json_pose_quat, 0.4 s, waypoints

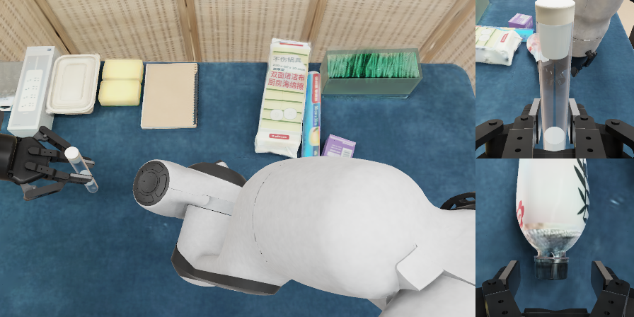R 347 39 53, 14 -27 -95, -88 -48 1, 60. L 348 285 262, 6 -83 -55, -100 -8 0, 21. Camera 156 -8 860, 36 2 -93, 7 -100 1
{"right": {"position": [0.347, 0.039, 0.053], "rotation": [0.084, 0.849, -0.505, 0.131], "gripper": 0.060}, "left": {"position": [0.348, 0.285, 0.262], "rotation": [0.322, 0.648, -0.598, 0.345], "gripper": 0.021}}

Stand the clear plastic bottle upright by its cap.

{"right": {"position": [0.352, 0.035, 0.034], "rotation": [0.084, 0.848, -0.505, 0.135], "gripper": 0.020}, "left": {"rotation": [0.322, 0.648, -0.597, 0.345], "gripper": 0.000}}
